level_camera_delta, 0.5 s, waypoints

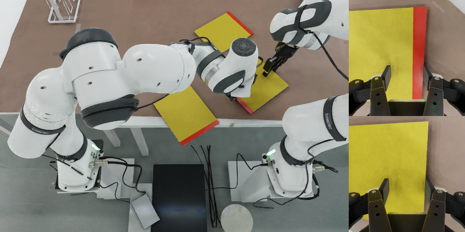R 388 904 641, -20 97 -14, 79 25 56, 55. L 254 911 539, 18 98 13, -79 22 -57, 55. Camera 926, -2 90 43, 100 2 0

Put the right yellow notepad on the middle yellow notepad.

R485465484496499504501 L517458514505500493499
